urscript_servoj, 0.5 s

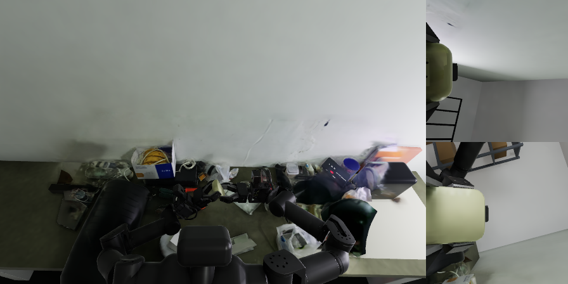R joints -57 -68 73 -114 -84 -3 50, 373 -67 308, -6 99 8, 96 8 -26, 65. L joints 146 141 113 -111 70 -31 -25, 380 -50 340, 23 -78 58, -96 -9 26, 63. Camera -118 -17 1206, 67 -1 -74, 1 -100 2
servoj([-0.9923, -1.1798, 1.2742, -1.9877, -1.4690, -0.0497, 0.8724]) # right
rq_move(101) # right
servoj([2.5565, 2.4634, 1.9739, -1.9330, 1.2206, -0.5463, -0.4325]) # left
rq_move(103) # left

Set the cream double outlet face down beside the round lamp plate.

rq_move(197) # right
rq_move(36) # left
